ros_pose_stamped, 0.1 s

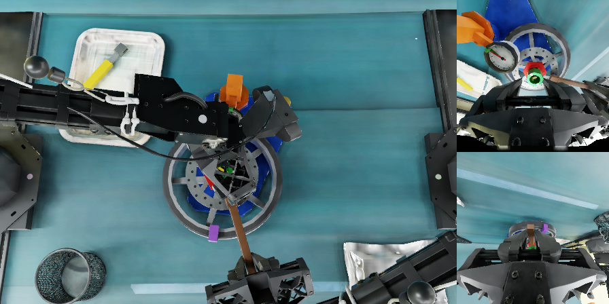R -152 -24 91, 49 14 -86, -27 96 1, 13. L 3 28 114, 0 1 -100, -85 -53 0, 51. Camera -163 5 775, 28 1 -96, 0 -100 -1
right_pose: {position: {x: -0.1521, y: -0.0244, z: 0.0913}, orientation: {x: -0.130, y: 0.955, z: 0.039, w: 0.262}}
right_gripper: {position: 0.0132}
left_pose: {position: {x: 0.0030, y: 0.0276, z: 0.1145}, orientation: {x: -0.873, y: 0.487, z: 0.004, w: 0.003}}
left_gripper: {position: 0.0512}

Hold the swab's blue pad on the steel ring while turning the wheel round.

right_pose: {position: {x: -0.1521, y: -0.0244, z: 0.0911}, orientation: {x: -0.130, y: 0.955, z: 0.039, w: 0.262}}
right_gripper: {position: 0.0000}
left_pose: {position: {x: 0.0005, y: 0.0225, z: 0.1131}, orientation: {x: -0.967, y: 0.254, z: 0.000, w: -0.001}}
left_gripper: {position: 0.0522}
